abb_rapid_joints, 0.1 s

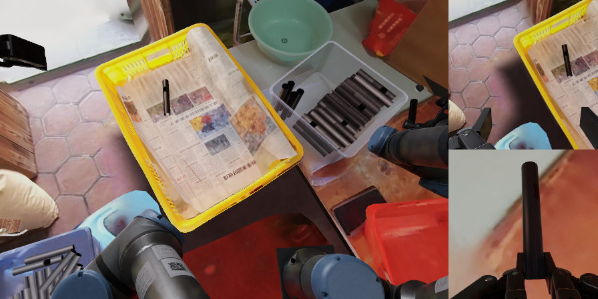R joints -124 -115 -129 6 95 -8, 418 -661 28, 49 -23 -84, -43 -91 0, 21. L joints -45 -53 -110 -85 71 41, 367 309 425, 48 2 -87, 0 -100 -2, 88. Camera 69 4 760, 38 -5 -92, -6 -100 3
T_ROB_R: MoveAbsJ [-123.6,-114.6,-129.2,6.3,94.5,-7.9], vmax, fine, tool0;
T_ROB_R: g_MoveTo 21.0;
T_ROB_L: MoveAbsJ [-45.0,-52.6,-109.8,-85.3,71.1,40.8], vmax, fine, tool0;
T_ROB_L: g_MoveTo 87.6;

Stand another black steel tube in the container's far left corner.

T_ROB_R: MoveAbsJ [-123.9,-106.5,-126.8,-5.3,96.1,-6.5], vmax, fine, tool0;
T_ROB_R: g_MoveTo 0.0;
